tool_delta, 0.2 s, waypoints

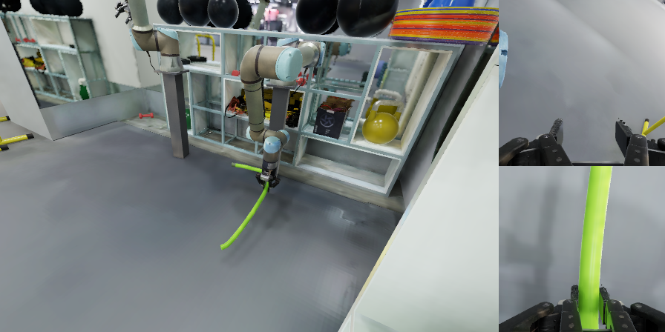R 140 749 1009, 1 99 15, -94 -4 33, 24. L -805 -14 1684, -36 68 -64, -90 -42 7, 60. Camera 890, 3 52 86, 100 -6 0

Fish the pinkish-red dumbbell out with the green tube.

R555607465501494549476 L567518620476548494499
